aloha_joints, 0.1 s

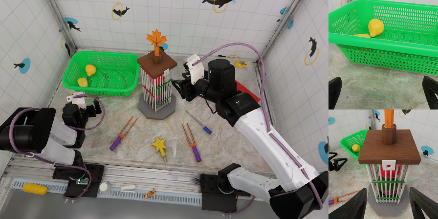R joints 32 63 63 -24 -14 -4, 285 -78 319, 62 67 -41, 72 -69 -2, 50. L joints 3 86 2 67 -5 -4, 317 343 81, 94 16 -29, 18 -98 5, 96. Camera -156 -47 829, 52 2 -85, 8 -100 2
[0.054, 1.503, 0.033, 1.168, -0.095, -0.068, 1.00, 0.565, 1.104, 1.091, -0.425, -0.251, -0.076, 0.52]

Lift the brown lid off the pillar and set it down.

[0.054, 1.503, 0.033, 1.168, -0.095, -0.068, 1.00, 0.602, 1.156, 1.154, -0.301, -0.152, -0.024, 0.52]
